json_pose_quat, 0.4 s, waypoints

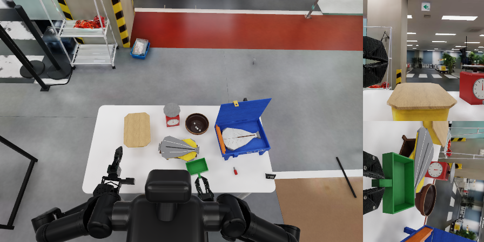R 247 -168 114, 92 17 -34, 24 -96 16, 14. L 411 305 163, 99 -10 0, -1 -1 -100, 0. Camera -88 -32 1374, 49 -2 -87, 0 -100 2
{"right": {"position": [0.247, -0.168, 0.114], "rotation": [0.003, -0.807, -0.145, -0.572], "gripper": 0.014}, "left": {"position": [0.411, 0.305, 0.163], "rotation": [0.470, -0.476, 0.525, -0.526], "gripper": 0.000}}

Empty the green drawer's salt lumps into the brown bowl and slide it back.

{"right": {"position": [0.247, -0.148, 0.054], "rotation": [0.037, -0.825, -0.074, -0.559], "gripper": 0.000}, "left": {"rotation": [0.471, -0.477, 0.524, -0.526]}}
